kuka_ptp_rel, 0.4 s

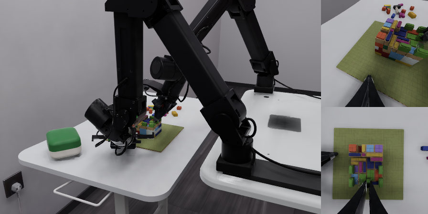R joints 61 126 84 -34 23 56, 285 56 61, 43 0 -90, 1 -100 1, 7. L joints -3 124 39 32 47 47, 346 154 12, 34 -76 -56, -91 -41 1, 0. Camera -72 841 409, 38 -86 -34, -91 -40 0

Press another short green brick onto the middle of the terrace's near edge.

R: PTP_REL {A1 -0.12, A2 0.93, A3 -0.35, A4 -0.36, A5 -1.01, A6 -0.35}
R: GRIP(1.2)
L: PTP_REL {A1 0.00, A2 0.18, A3 -0.21, A4 -0.01, A5 -0.14, A6 0.19}
